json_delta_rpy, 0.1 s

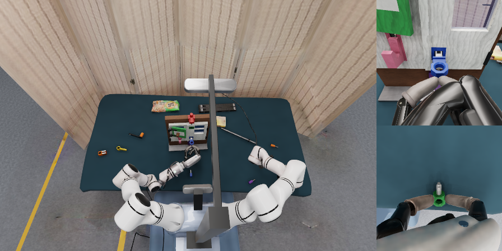R 215 -521 42, -19 0 -98, -2 -100 0, 17, tips 14 96 115, 4 117 149, -8 78 94, -25 82 77, -43 76 77. L 402 11 132, 93 1 -36, 2 -100 3, 0, tips 14 98 106, 42 103 135, 34 75 79, 51 74 70, 61 80 51. Camera -129 49 1255, 51 -2 -86, -2 -100 0

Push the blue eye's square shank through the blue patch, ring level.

{"right": {"grip": 0.23}, "left": {"position": {"x": 0.9, "y": -0.1, "z": 0.6}}}
